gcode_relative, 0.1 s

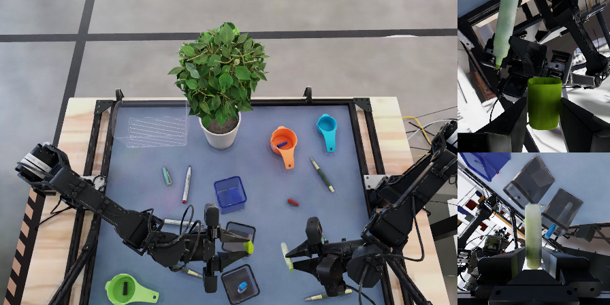R -200 -132 192, -5 88 -47, -75 -34 -57, 24. L -179 -12 269, 5 -98 -17, 90 -3 44, 24. Camera -295 29 1035, 41 -1 -91, -1 -100 1

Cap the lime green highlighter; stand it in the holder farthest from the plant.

T1 G91 G1 X-0.4 Y8.4 Z7.2 A1.5 B6.8 C-4.4 S0.0
T2 G91 G1 X-8.6 Y-9.4 Z7.4 A-2.4 B5.1 C-0.5 S0.0
